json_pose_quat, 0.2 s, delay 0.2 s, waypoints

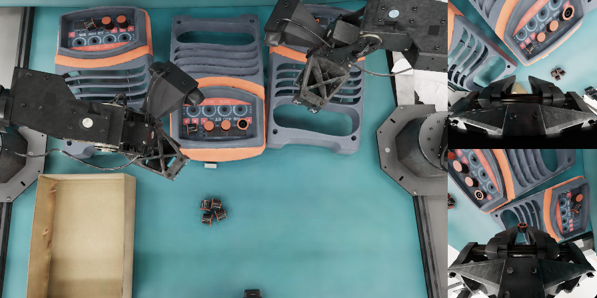R 110 -181 139, 8 12 -99, 89 -45 1, 19. L -9 103 127, 11 -6 -99, -63 -78 -2, 30. Camera -128 -12 675, 20 -2 -98, -2 -100 1
{"right": {"position": [0.110, -0.181, 0.139], "rotation": [0.031, -0.850, -0.521, -0.064], "gripper": 0.019}, "left": {"position": [-0.009, 0.103, 0.127], "rotation": [0.011, 0.941, -0.333, 0.061], "gripper": 0.030}}

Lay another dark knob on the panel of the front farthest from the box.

{"right": {"position": [0.160, -0.202, 0.139], "rotation": [0.030, -0.866, -0.496, -0.064], "gripper": 0.006}, "left": {"position": [-0.050, 0.074, 0.127], "rotation": [0.014, 0.938, -0.341, 0.062], "gripper": 0.031}}
